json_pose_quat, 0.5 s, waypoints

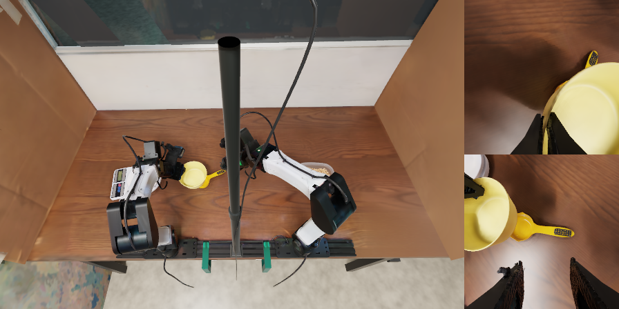R 290 32 171, 31 52 -79, 63 -74 -24, 38. L 297 222 112, 44 -38 -81, -37 -90 23, 7. Camera -193 4 959, 56 1 -83, 0 -100 -1
{"right": {"position": [0.290, 0.032, 0.171], "rotation": [0.212, -0.900, -0.295, -0.241], "gripper": 0.038}, "left": {"position": [0.297, 0.222, 0.112], "rotation": [0.163, 0.939, -0.149, 0.262], "gripper": 0.007}}

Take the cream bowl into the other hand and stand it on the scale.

{"right": {"position": [0.269, 0.001, 0.171], "rotation": [0.212, -0.901, -0.305, -0.225]}, "left": {"position": [0.305, 0.294, 0.107], "rotation": [0.162, 0.945, -0.098, 0.268], "gripper": 0.000}}
